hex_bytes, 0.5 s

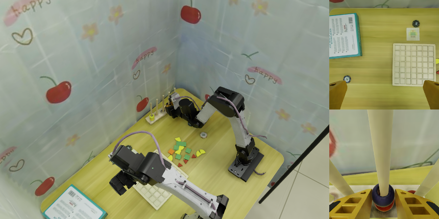R 27 1157 902, -59 36 72, 77 -1 63, 26. L -134 891 378, -37 87 32, 66 1 75, 94. Camera 1211, 0 80 60, 100 0 0

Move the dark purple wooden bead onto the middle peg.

B9080A6948007F4803C63800800800800800800000
